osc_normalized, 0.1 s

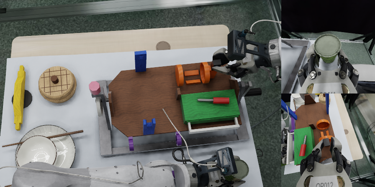R 530 -174 197, 15 83 -54, 98 -18 0, 21. L 253 -228 64, 9 -96 -25, -99 -10 3, 57. Camera 129 62 1014, 37 -3 -93, -7 -100 0

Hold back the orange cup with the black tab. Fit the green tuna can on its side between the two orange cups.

[0.000, 0.000, 0.000, 0.000, 0.000, 0.000, 1.00, -0.016, 0.037, 0.152, -0.081, 0.112, -0.047, 0.74]
